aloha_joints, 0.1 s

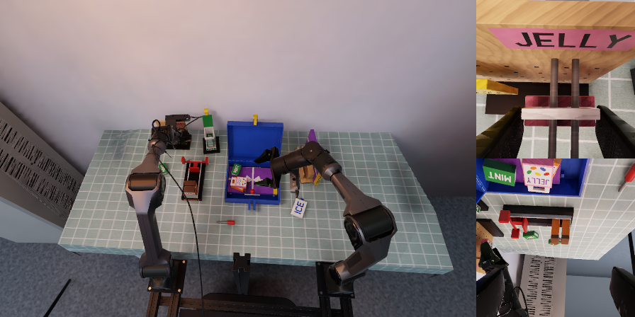R joints 19 96 -71 53 58 85, 308 -24 213, 6 74 -67, -100 2 -7, 78. L joints 4 124 -94 -6 35 5, 532 317 91, 49 1 -87, 2 -100 0, 52. Camera -126 20 1053, 50 3 -86, 2 -100 -2
[0.066, 2.160, -1.637, -0.112, 0.605, 0.094, 0.53, 0.338, 1.678, -1.246, 0.917, 1.016, 1.478, 0.80]

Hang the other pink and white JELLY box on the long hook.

[0.067, 2.151, -1.638, -0.119, 0.614, 0.108, 0.53, 0.338, 1.669, -1.232, 0.914, 0.995, 1.454, 0.80]
